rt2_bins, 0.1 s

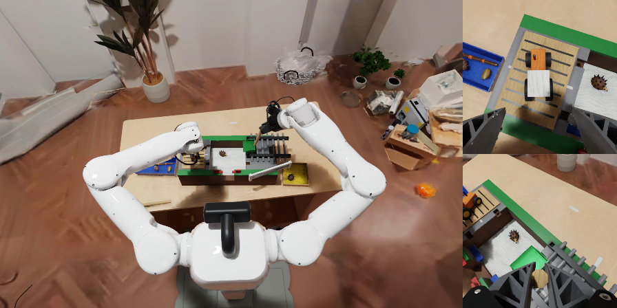R 531 -157 307, 38 49 -79, 68 -72 -13, 12. L 472 153 238, 35 11 -93, 28 -96 0, 62. Camera -173 -20 1273, 52 0 -86, -4 -100 -2

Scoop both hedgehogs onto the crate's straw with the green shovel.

0 128 132 126 129 129 130 255 128 128 128 128 128 128 66
